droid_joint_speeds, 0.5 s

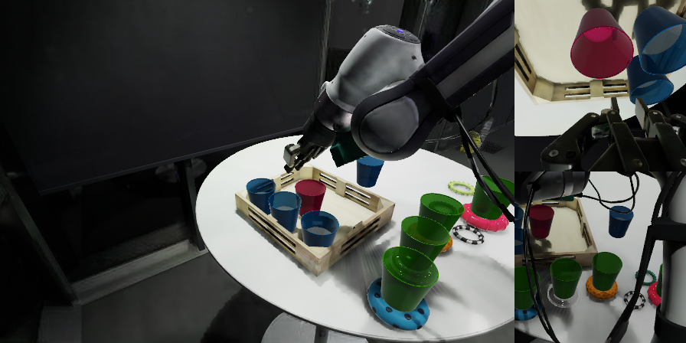R joints 13 35 2 -108 -6 173 16, 736 206 141, 50 15 -85, -13 99 10, 27. Camera 286 563 448, 76 -42 -49, -51 -86 -4

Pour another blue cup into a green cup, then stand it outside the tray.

[0.03, 0.06, 0.00, 0.08, 0.01, -0.02, 0.04, 0.69]
